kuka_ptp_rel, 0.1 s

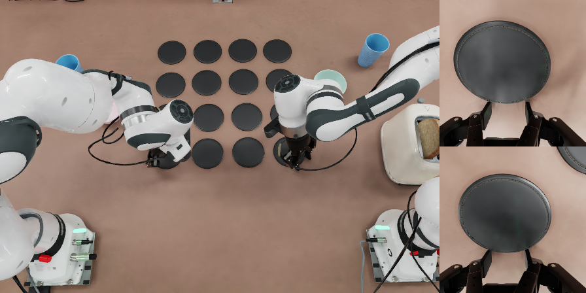R joints -26 56 67 -134 -53 112 43, 240 -255 10, -33 -29 -90, 66 -75 0, 56. L joints -51 19 0 -141 23 136 17, 275 277 10, -2 44 -90, -100 -5 0, 56. Camera -90 17 1032, 36 1 -93, -1 -100 -2

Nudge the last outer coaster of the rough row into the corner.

R: PTP_REL {A1 -0.86, A2 -0.52, A3 1.00, A4 -0.56, A5 0.57, A6 -0.34, A7 -0.12}
R: GRIP(56.1)
L: PTP_REL {A1 0.14, A2 -1.12, A3 -0.04, A4 -0.54, A5 -0.17, A6 -0.56, A7 0.38}
L: GRIP(56.1)
